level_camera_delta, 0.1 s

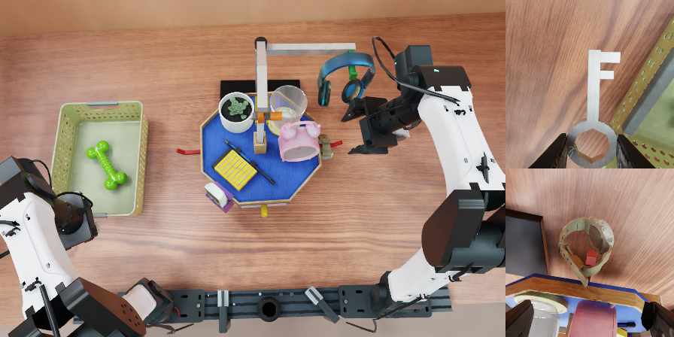R 204 730 318, -49 87 3, 15 11 -98, 73. L -356 768 123, 3 100 -2, -38 3 92, 31. Camera 895, -1 95 32, 100 1 0

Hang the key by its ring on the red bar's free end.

R500500500500500500501 L522480534508505494469
